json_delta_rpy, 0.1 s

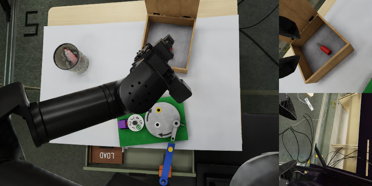R 486 -335 195, 79 22 -57, 27 -96 0, 92. L 379 276 141, 49 0 -87, -54 79 -30, 39. Camera 147 216 865, 10 17 -98, 3 -99 -17

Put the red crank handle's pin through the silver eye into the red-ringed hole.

{"left": {"position": {"x": -1.5, "y": -4.8, "z": -8.1}, "rotation": {"roll": 2.5, "pitch": -0.6, "yaw": -3.3}, "grip": 0.42}}
